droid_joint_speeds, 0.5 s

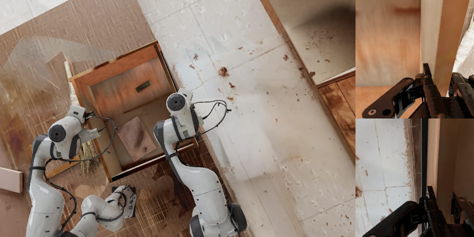R joints -13 4 32 -98 -2 101 -6, 552 -130 386, -2 0 -100, -40 92 1, 20. L joints -30 -21 32 -126 22 125 -33, 536 392 384, 29 14 -94, -41 91 1, 20. Camera 440 -208 1500, 7 9 -99, 1 -100 -9

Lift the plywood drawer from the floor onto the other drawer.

[0.17, 0.13, 0.07, 0.09, -0.08, 0.02, 0.28, 1.00, 0.04, 0.06, 0.20, 0.03, -0.06, 0.10, 0.30, 1.00]
